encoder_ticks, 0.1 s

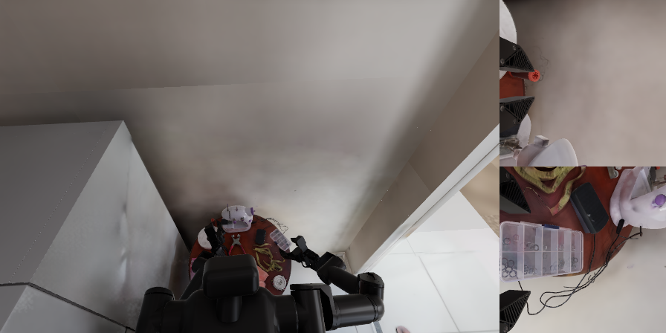R joints -18 -66 64 -91 -52 -8 4, 429 -268 17, 64 47 -61, 60 -80 0, 89. L joints -3 11 -28 -97 33 10 46, 541 146 93, 88 19 -43, 28 -95 16, 30. Camera -113 -70 1346, 66 -1 -75, -3 -100 -2
1839,1293,2778,1010,1452,1961,2091,89,2013,2175,1729,947,2419,2167,2566,30

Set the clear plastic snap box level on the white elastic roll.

1839,1293,2778,1010,1452,1961,2091,89,2113,2154,1807,886,2406,2169,2447,31
